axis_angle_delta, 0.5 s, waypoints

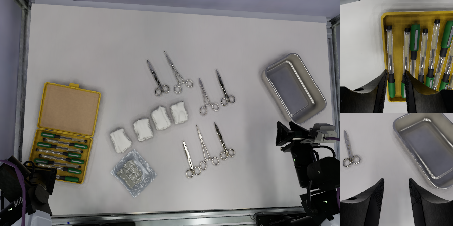R 342 -260 137, 94 0 -35, 0 -100 0, 37. L 189 472 50, 13 34 -93, 98 -20 6, 25. Camera 303 199 850, 10 -13 -99, -1 -99 13

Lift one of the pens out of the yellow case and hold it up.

right position: 0.0 0.0 0.0; rotation: 0.77 0.18 0.61 0.1; gripper: 3.6
left position: 0.6 0.1 0.4; rotation: 0.12 -0.99 0.06 1.1; gripper: 2.6
